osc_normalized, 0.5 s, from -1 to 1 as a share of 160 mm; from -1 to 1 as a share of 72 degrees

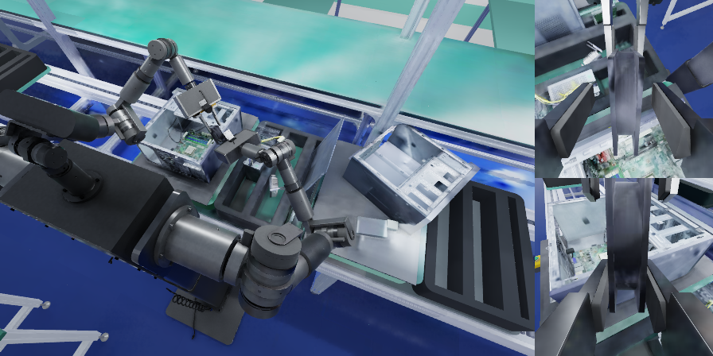R 445 -23 363, 38 80 -46, 91 -42 0, 20. L 468 21 402, -26 -55 -79, -90 43 0, 40. Camera -98 -430 1130, 49 19 -85, 37 -93 0

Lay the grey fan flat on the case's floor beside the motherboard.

[0.002, 0.001, 0.000, 0.002, 0.004, -0.003, 0.80, -0.020, -0.038, -0.044, -0.002, 0.003, 0.000, 1.00]
